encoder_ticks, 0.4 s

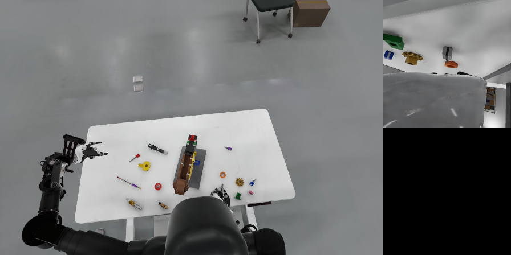R joints -34 -4 64 103 100 -11 -13, 280 -155 50, 73 -36 -59, 32 93 -17, 30, tips -59 130 185, -66 179 196, -55 135 143, -77 133 138, -98 136 136. L joints -74 70 -8 -63 1 -27 36, 474 414 270, 25 -85 -47, 80 45 -39, 87, tips 32 113 198, 37 214 197, 30 137 150, 52 135 148, 72 138 148. Camera 2 -7 1229, 50 -1 -87, -6 -100 -2
1657,2006,2773,3220,3187,1928,1899,30,-59,130,185,-66,179,196,-55,135,143,-77,133,138,-98,136,136,1201,2845,1960,1335,2065,1742,2463,87,32,113,198,37,214,197,30,137,150,52,135,148,72,138,148

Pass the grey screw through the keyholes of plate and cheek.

1657,1996,2764,3237,3242,1948,1930,28,-59,129,185,-66,179,196,-55,135,143,-77,133,138,-98,136,136,1201,2845,1960,1335,2065,1742,2463,87,32,113,198,37,214,197,30,137,150,52,135,148,72,138,148
